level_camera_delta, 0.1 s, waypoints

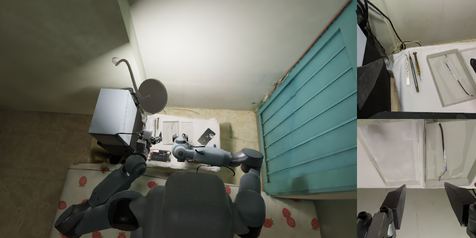R 24 1251 407, -1 83 55, -100 -1 -1, 49. L -139 1124 399, 17 56 81, 98 2 -22, 101. Camera 1596, 1 92 38, 100 -1 0

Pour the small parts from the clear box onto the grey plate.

done
